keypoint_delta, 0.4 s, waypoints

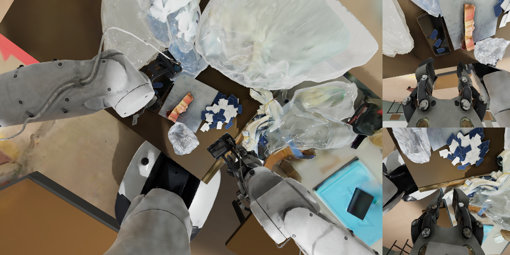R 132 556 -136, -17 97 19, 76 1 64, 26. L -129 572 48, 0 100 0, 64 0 -77, 51. Camera 728, 0 100 -9, 100 0 0

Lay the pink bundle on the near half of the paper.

done
